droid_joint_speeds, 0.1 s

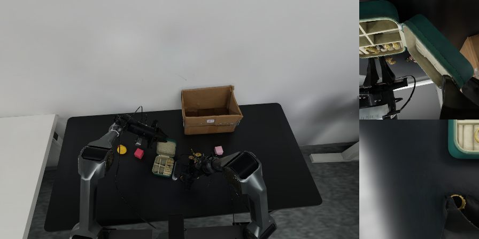R joints 34 118 -48 71 14 -110, 265 -49 14, 11 37 -92, 97 -24 2, 20. L joints -10 137 -98 -60 64 -51, 430 35 110, -6 -78 -62, 96 -21 18, 18. Camera -80 -5 1050, 55 -4 -83, -5 -100 1

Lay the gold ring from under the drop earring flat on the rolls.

[-0.01, -0.25, -0.05, -0.89, 0.19, 1.02, 0.84, 0.00, 0.00, 0.00, 0.00, 0.00, 0.00, 0.83]
